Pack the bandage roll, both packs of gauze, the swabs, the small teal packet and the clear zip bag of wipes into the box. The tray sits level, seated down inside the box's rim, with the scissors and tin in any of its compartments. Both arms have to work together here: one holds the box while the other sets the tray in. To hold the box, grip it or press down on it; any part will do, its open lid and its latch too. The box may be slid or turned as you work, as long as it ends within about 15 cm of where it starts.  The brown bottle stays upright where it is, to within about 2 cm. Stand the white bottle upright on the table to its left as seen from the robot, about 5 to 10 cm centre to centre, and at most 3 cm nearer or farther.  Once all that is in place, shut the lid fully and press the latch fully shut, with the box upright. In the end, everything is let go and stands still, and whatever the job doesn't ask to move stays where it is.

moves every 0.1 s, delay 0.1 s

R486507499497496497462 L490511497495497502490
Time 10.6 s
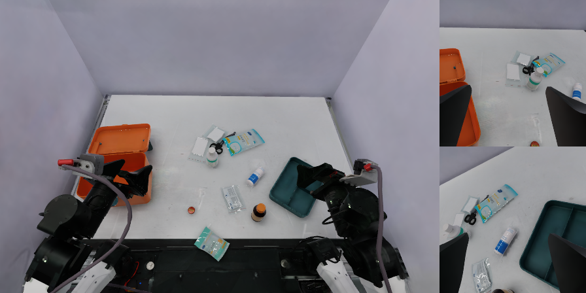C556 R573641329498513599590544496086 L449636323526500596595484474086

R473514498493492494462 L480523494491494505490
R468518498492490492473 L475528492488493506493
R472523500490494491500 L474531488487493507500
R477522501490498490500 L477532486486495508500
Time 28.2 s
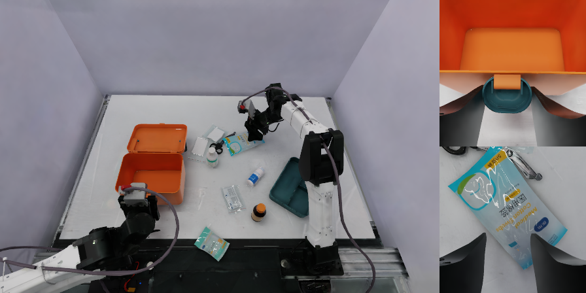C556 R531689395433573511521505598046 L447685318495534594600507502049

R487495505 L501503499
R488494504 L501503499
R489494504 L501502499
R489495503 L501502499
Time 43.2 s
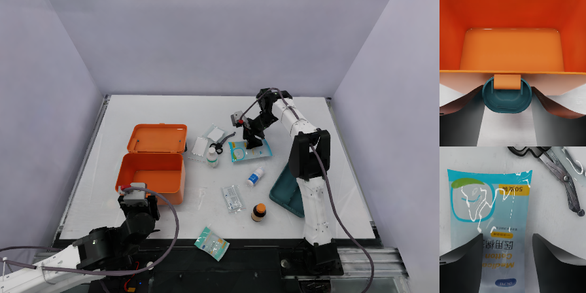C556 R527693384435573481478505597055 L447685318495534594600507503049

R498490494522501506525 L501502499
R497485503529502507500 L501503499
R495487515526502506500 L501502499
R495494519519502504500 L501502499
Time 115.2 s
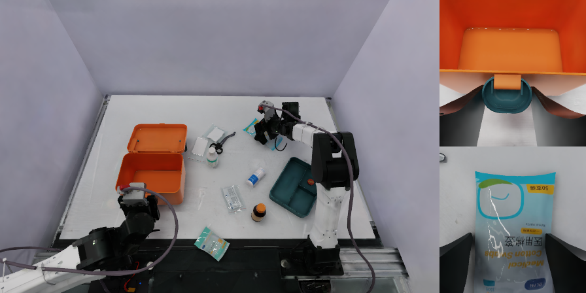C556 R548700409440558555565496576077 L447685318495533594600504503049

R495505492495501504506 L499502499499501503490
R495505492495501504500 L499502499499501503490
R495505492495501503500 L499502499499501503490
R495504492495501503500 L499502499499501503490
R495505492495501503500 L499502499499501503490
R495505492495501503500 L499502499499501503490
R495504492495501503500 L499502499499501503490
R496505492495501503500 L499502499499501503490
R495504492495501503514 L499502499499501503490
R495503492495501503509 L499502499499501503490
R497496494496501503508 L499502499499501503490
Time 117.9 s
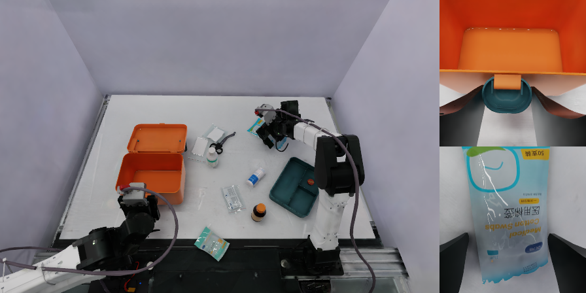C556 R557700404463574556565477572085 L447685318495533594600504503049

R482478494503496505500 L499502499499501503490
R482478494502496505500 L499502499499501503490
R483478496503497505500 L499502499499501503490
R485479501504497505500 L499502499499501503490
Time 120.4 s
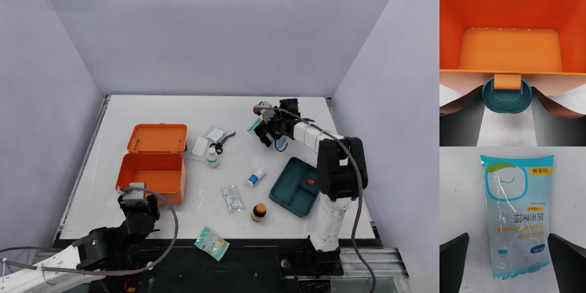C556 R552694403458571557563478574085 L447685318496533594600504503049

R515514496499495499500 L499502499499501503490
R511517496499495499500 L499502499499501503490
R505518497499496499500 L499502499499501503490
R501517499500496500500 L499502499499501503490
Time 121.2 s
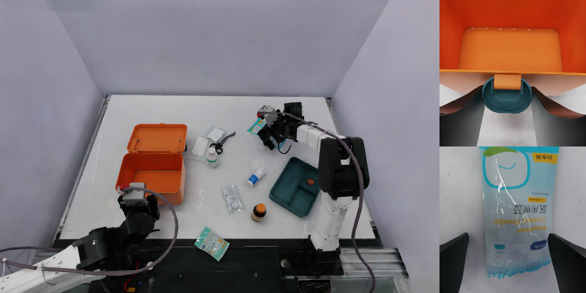C556 R556698402456571555561478576085 L447685318496533594600504503049

R507509505 L499502499499501503490
R507508504 L499502499499501503490
R507504507 L499502499499501503490
R507501509 L499502499499501503490
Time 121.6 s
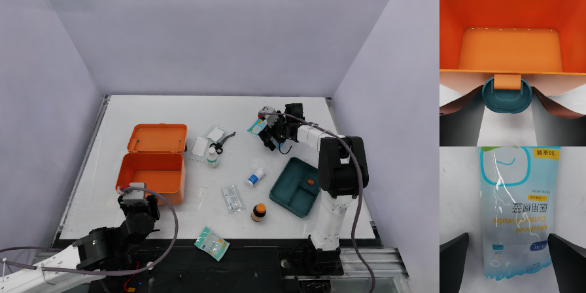C556 R557700402455571554561479577085 L447685318496533594600504503049

R507501510 L499502499499501503490
R507501510 L499502499499501503490
R508501509 L499502499499501503490
R506501507 L499502499499501503490
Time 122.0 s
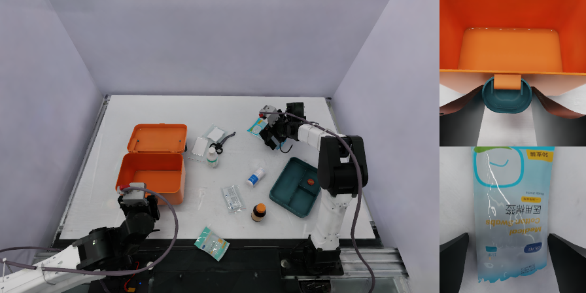C556 R558700404455570555560479577085 L447685318496533594600504503049

R505501504 L499502499499501503490
R504501502 L499502499499501503490
R504501502 L499502499499501503490
R504501502 L499502499499501503490
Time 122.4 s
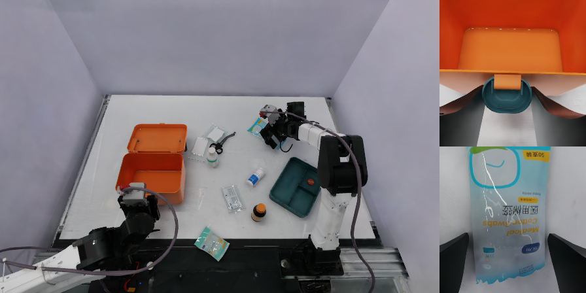C556 R558700404455570555560478577085 L447685318496533594600504503049

R504502502 L499502499499501503490
R504501502 L499502499499501503490
R503501501 L499502499499501503490
R502501500 L499502499499501503490
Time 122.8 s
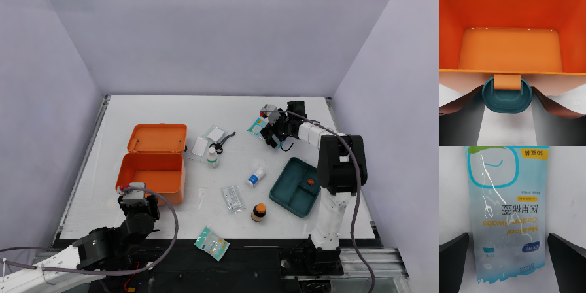C556 R559700405455571555560478577085 L447685318496533594600504503049

L499502499499501503490
L499502499499501503490
R501504501495498503500 L499502499499501503490
R501506503491495507500 L499502499499501503490
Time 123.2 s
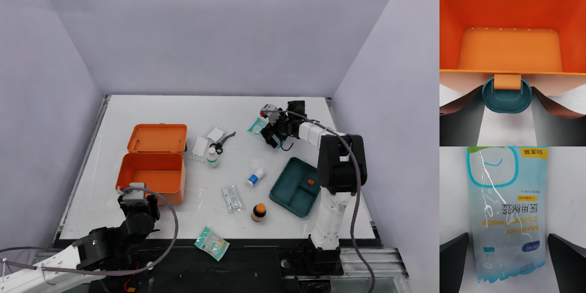C556 R559700405455571554559479578085 L447685318496533594600504503049

R501506502491495507500 L499502499499501503490
R500508497488496509500 L499502499499501503490
R496509492485497511500 L499502499499501503490
R494510493484497512500 L499502499499501503490
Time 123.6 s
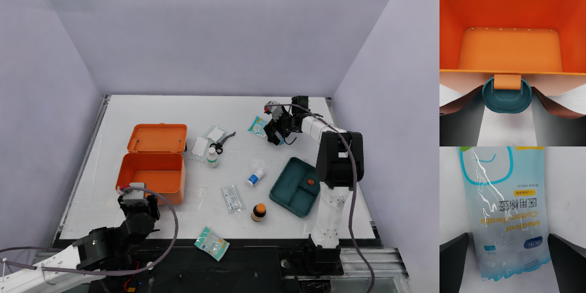C556 R561701409450572548558488580085 L447685318496533594600504503049

R494510491485498512500 L499502499499501503490
R494509489486499511500 L499502499499501503490
R493509487488499508500 L499502499499501503490
R493510486490499506500 L499502499499501503490
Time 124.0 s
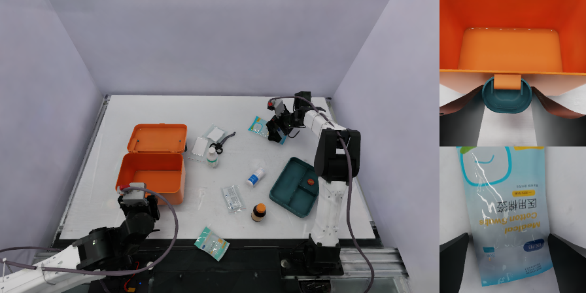C556 R562701411443571540558500582086 L447685318496533594600504503049

R493510486492499504500 L499502499499501503490
R493511486493500503500 L499502499499501503490
R493511486493500503500 L499502499499501503490
R493511486493500503500 L499502499499501503490
R493510486493500503500 L499502499499501503490
R493510486493500503500 L499502499499501503490
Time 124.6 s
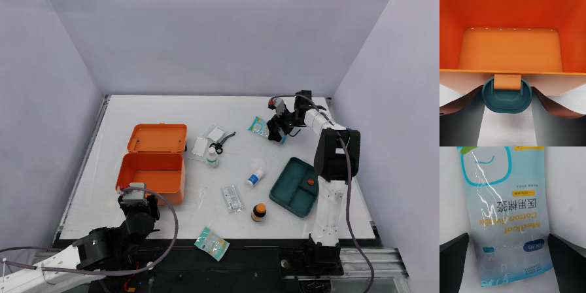C556 R562701411442571539557502582086 L447685318496533594600504503049

R494510487493500503500 L499502499499501503490
R495510488494500502500 L499502499499501503490
R496510489494500502500 L499502499499501503490
R497510490494501501500 L499502499499501503490
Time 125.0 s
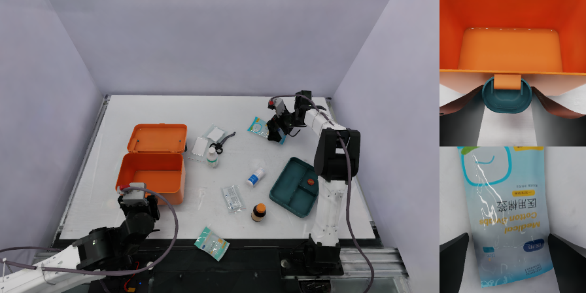C556 R561701410440570538557503582086 L447685318496533594600504503049

R498509490494501501500 L499502499499501503490
R499510491494501501500 L499502499499501503490
R499510491495501501500 L499502499499501503490
R500504494496501500500 L499502499499501503490
R502499497498501500500 L499502499499501503490
R501495498501500498500 L499502499499501503490
R500491499503498496500 L499502499499501503490
R495488497508495492500 L499502499499501503490
R493486496512492489500 L499502499499501503490
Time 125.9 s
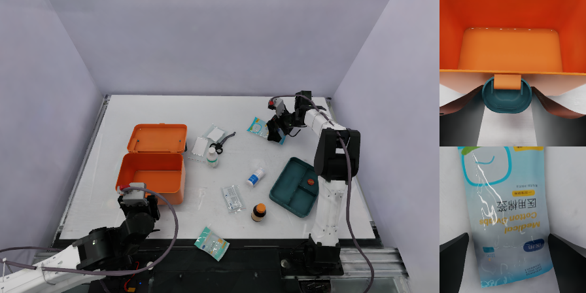C556 R561701410440570538556503583086 L447685318496533594600504503049

R493485497512492489500 L499502499499501503490
R491485504513494490500 L499502499499501503490
R492486511515496491500 L499502499499501503490
R492485514516497493500 L499502499499501503490
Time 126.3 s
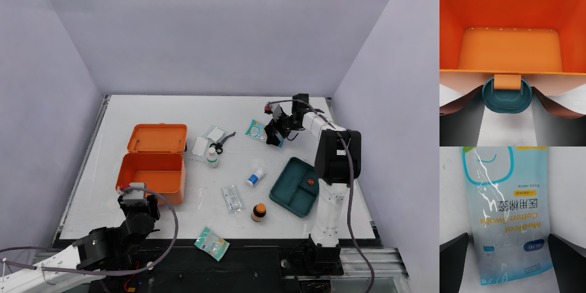C556 R558701405441571537551498586086 L447685318496533594600504503049

R492484515515497494500 L499502499499501503490
R491484516515498494500 L499502499499501503490
R491485518516498494500 L499502499499501503490
R490485519517499494500 L499502499499501503490
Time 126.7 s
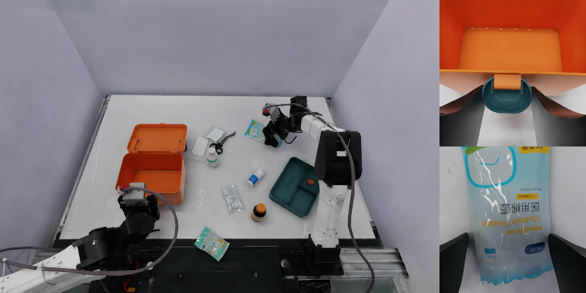C556 R556701405440570540549493587086 L447685318496533594600504503049

R492486519516499494500 L499502499499501503490
R495486518514500494500 L499502499499501503490
R499487517512500494500 L499502499499501503490
R501488516511500494500 L499502499499501503490
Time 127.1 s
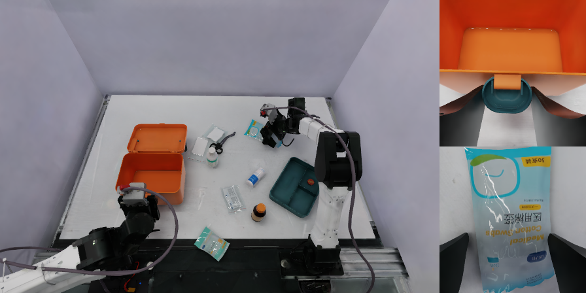C556 R554701405440567542548489587086 L447685318496533594600504503049

R501488516511500494500 L499502499499501503490
R501488516511500494500 L499502499499501503490
R501488516511500494500 L499502499499501503490
R501488516510501493500 L499502499499501503490
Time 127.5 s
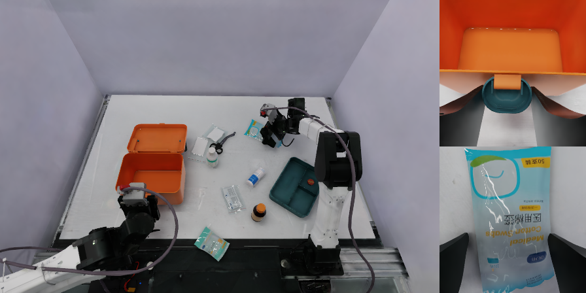C556 R554700405439567542548489587086 L447685318496533594600504503049

R501488516510501493500 L499502499499501503490
R499480512510501493500 L499502499499501503490
R496473508510501493500 L499502499499501503490
R494465503510501494500 L499502499499501503490
R492457500510500494500 L499502499499501503490
R496457505511501495500 L499502499499501503490
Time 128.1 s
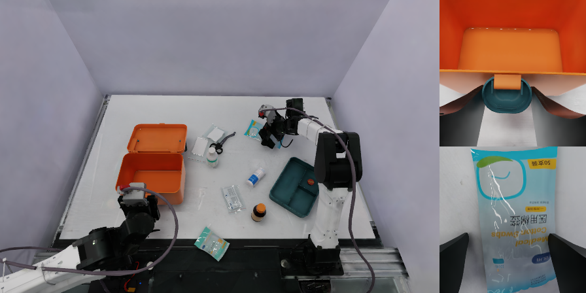C556 R551701402440569540547490588086 L447685318496533594600504503049

R500457513513502496500 L499502499499501503490
R503459519514502496500 L499502499499501503490
R504461521515502496500 L499502499499501503490
R504461522515502496500 L499502499499501503490
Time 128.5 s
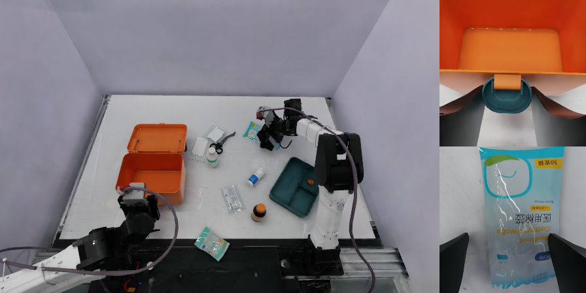C556 R550700399440571538547492588086 L447685318496533594600504503049

R504460523516502496500 L499502499499501503490
R502461523516501497500 L499502499499501503490
R501467521514500498500 L499502499499501503490
R499478517511500499500 L499502499499501503490
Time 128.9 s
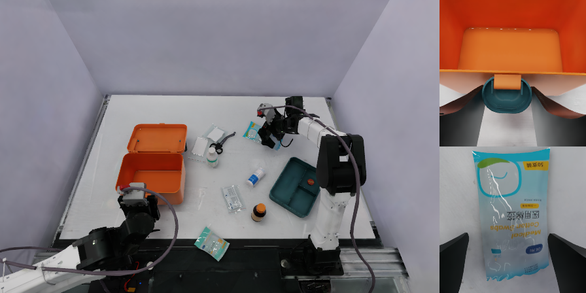C556 R551694401443570544548485586086 L447685318496533594600504503049

R500490512506500499500 L499502499499501503490
R500497508503499500500 L499502499499501503490
R500499504 L499502499499501503490
R499501502 L499502499499501503490
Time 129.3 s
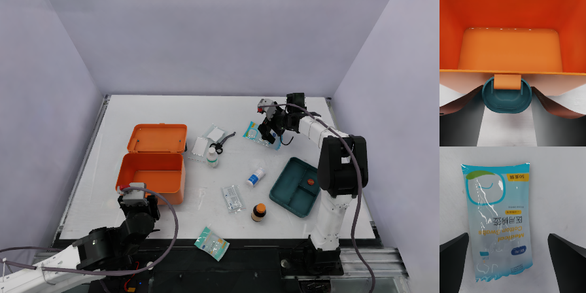C556 R551690404444567549548478585086 L447685318496533594600504503049

R500504500 L499502499499501503490
R500505499 L499502499499501503490
R500505499 L499502499499501503490
R499505498 L499502499499501503490
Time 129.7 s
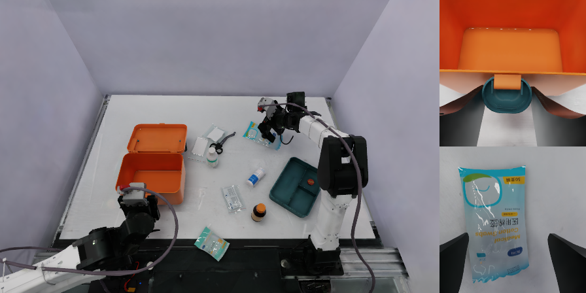C556 R551689405444566550548477585086 L447685318496533594600504503049

R499505498 L499502499499501503490
R499506498 L499502499499501503490
R499506498 L499502499499501503490
R499505498 L499502499499501503490
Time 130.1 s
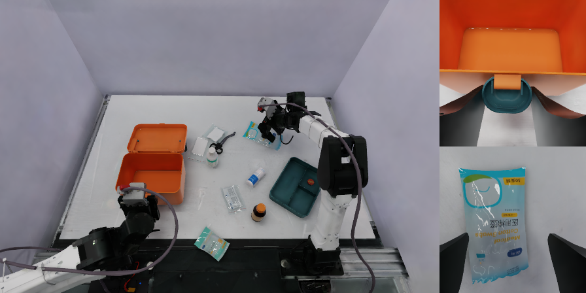C556 R551689405443566549547477585086 L447685318496533594600504503049

R499503498 L499502499499501503490
R500501498 L499502499499501503490
L499502499499501503490
L499502499499501503490
R494504504496498505500 L499502499499501503490
R487507510493496510500 L499502499499501503490
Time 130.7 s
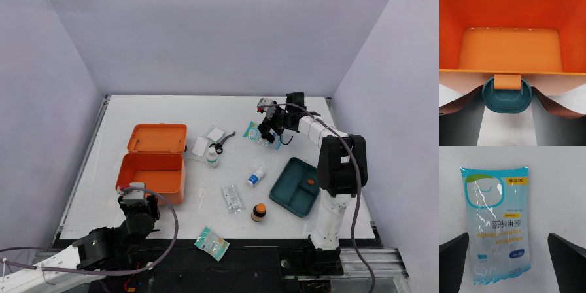C556 R551690405442566548547479586086 L447685318496533594600504503049

R481511516490493515500 L499502499499501503490
R479515514487492518500 L499502499499501503490
R482517508482493519500 L499502499499501503490
R485516504479495520500 L499502499499501503490
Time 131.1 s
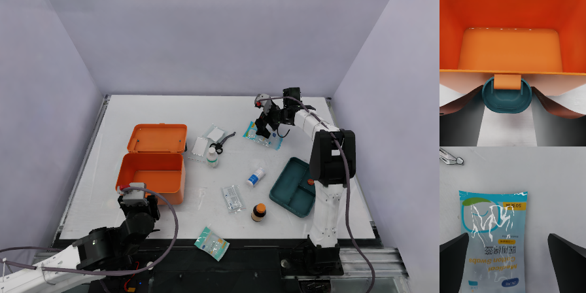C556 R545692412432561540542488590086 L447685318496533594600504503049

R492515498478497518500 L499502499499501503490
R497515491477499515500 L499502499499501503490
R500514486480500511500 L499502499499501503490
R501512486484501508500 L499502499499501503490
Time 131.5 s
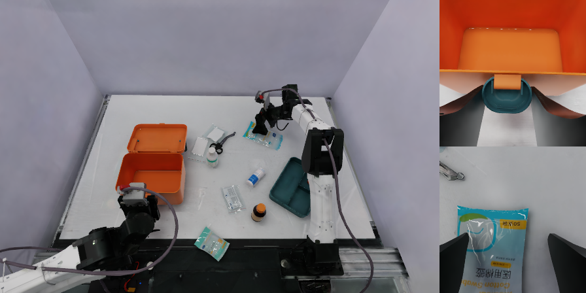C556 R543696416422556528538507592086 L447685318496533594600504503049

R501510487488502505500 L499502499499501503490
R500507490491502504500 L499502499499501503490
R501504494494502503500 L499502499499501503490
R502502495495502503500 L499502499499501503490
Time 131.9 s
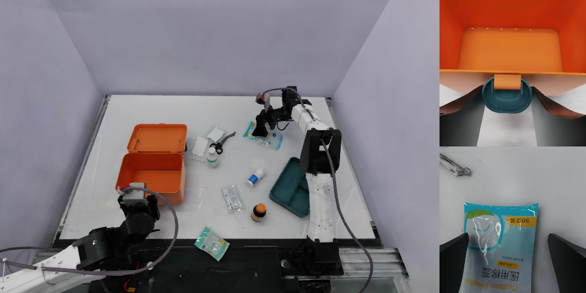C556 R543699415420555523537516591086 L447685318496533594600504503049

R501502493496502502500 L499502499499501503490
R499502490496502502500 L499502499499501503490
R499503491496502502500 L499502499499501503490
R498501488496502502500 L499502499499501503490
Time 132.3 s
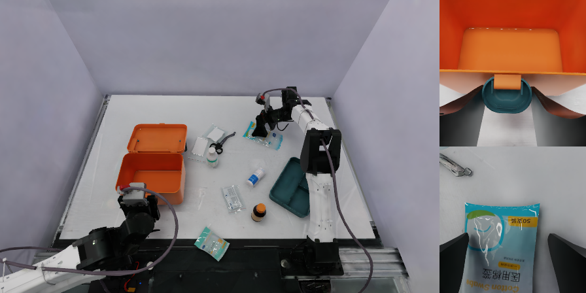C556 R542699414419555523537517591086 L447685318496533594600504503049

R498501486495502501500 L499502499499501503490
R498501485494502501500 L499502499499501503490
R498501484493502501500 L499502499499501503490
R498501484493502501500 L499502499499501503490
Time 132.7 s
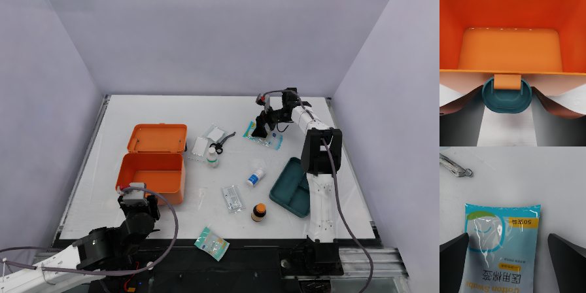C556 R542699414419553524537515592086 L447685318496533594600504503049

R499501484493502501500 L499502499499501503490
R499501484493502501500 L499502499499501503490
R500501485492502501500 L499502499499501503490
R500501485492502501500 L499502499499501503490
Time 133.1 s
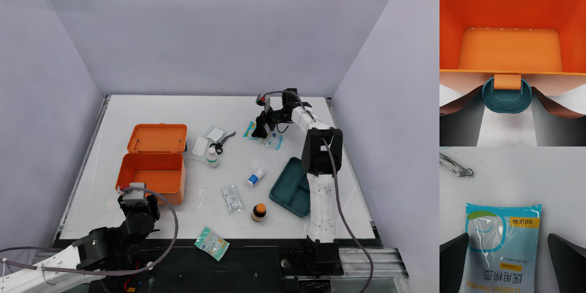C556 R542699414419553524537515592086 L447685318496533594600504503049

R500501485492502500500 L499502499499501503490
R499501485492502500500 L499502499499501503490
R500501486493502500500 L499502499499501503490
R500501489494502500500 L499502499499501503490
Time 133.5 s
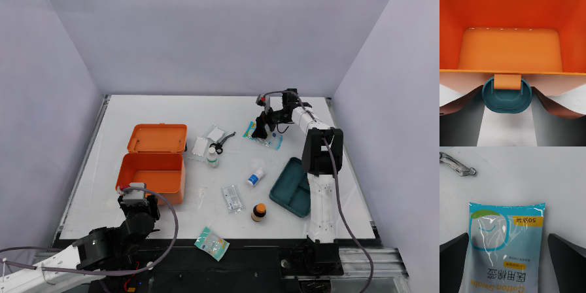C556 R542699412419553523537518591086 L447685318496533594600504503049

R500502493496502500500 L499502499499501503490
R500502497 L499502499499501503490
R500503499 L499502499499501503490
R501503501 L499502499499501503490
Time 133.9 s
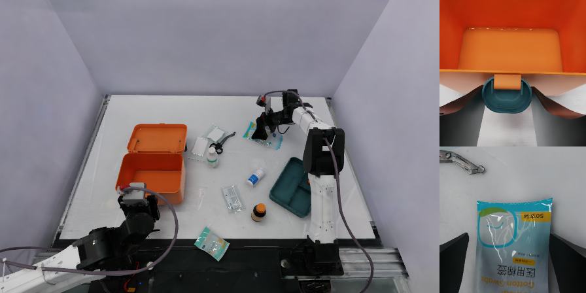C556 R542699410419554522538521590086 L447685318496533594600504503049

R501503501 L499502499499501503490
R501503501 L499502499499501503490
R501503501 L499502499499501503490
R501503501 L499502499499501503490
R501503501 L499502499499501503490
R501503501 L499502499499501503490
R501503501 L499502499499501503490
R501503501 L499502499499501503490
R501503501 L499502499499501503490
R499503499502500498500 L499502499499501503490
R498504497504500497500 L499502499499501503490
R498506496509500494500 L499502499499501503490
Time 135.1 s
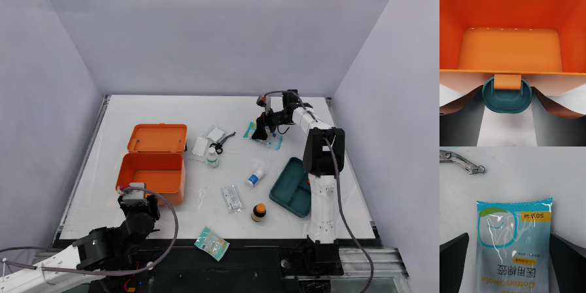C556 R542699410419554523539520590086 L447685318496533594600504503049

R497508495513500492500 L499502499499501503490
R497507497513500492500 L499502499499501503490
R497508500514499492500 L499502499499501503490
R498508503515499492500 L499502499499501503490
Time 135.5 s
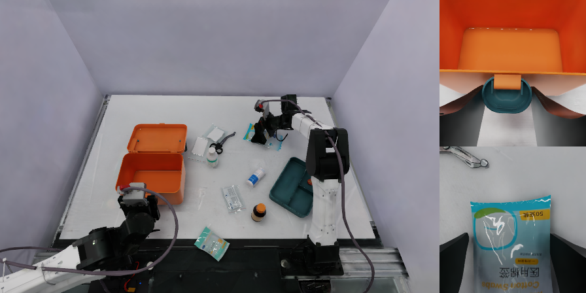C556 R541700407422556529540508591086 L447685318496533594600504503049

R499507503512499494500 L499502499499501503490
R499506505509499495500 L499502499499501503490
R500507505505499496500 L499502499499501503490
R499507505504498496500 L499502499499501503490
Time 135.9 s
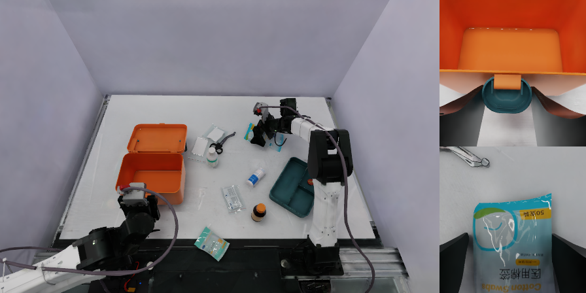C556 R541701406424555534541500591086 L447685318496533594600504503049

R499507505504498497500 L499502499499501503490
R499507505504498497500 L499502499499501503490
R499507505504498497500 L499502499499501503490
R499507505504498497500 L499502499499501503490
R499507505504498497500 L499502499499501503490
R499507505504498496500 L499502499499501503490
R500510507505498496500 L499502499499501503490
R500512509507497495500 L499502499499501503490
R500515510508496495500 L499502499499501503490
R500514510508496495500 L499502499499501503490
R500515510507496495500 L499502499499501503490
R501515509507497495500 L499502499499501503490
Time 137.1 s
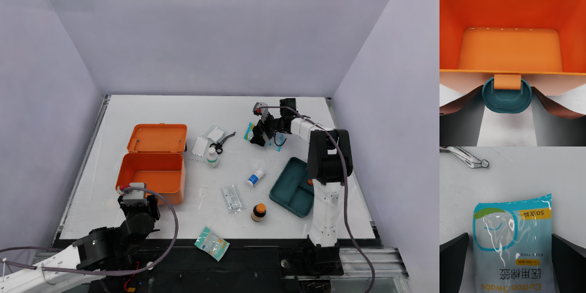C556 R540700406424555534540499591086 L447685318496533594600504503049

R501515509506497495491 L499502499499501503490
R501515509506497495491 L499502499499501503490
R501515509506497495493 L499502499499501503490
R502516508505497495500 L499502499499501503490
